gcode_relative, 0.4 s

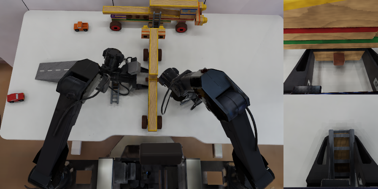R 338 -213 14, 33 -60 -73, -87 -49 1, 31. L 376 -3 27, -1 -95 -32, -100 1 0, 63. Camera -1 33 954, 32 0 -95, 0 -100 0

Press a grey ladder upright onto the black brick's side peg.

T1 G91 G1 X3.9 Y13.2 Z29.6 A9.1 B2.2 C-3.9 S0.0
T2 G91 G1 X-0.3 Y0.1 Z0.0 A0.0 B0.0 C0.0 S22.2
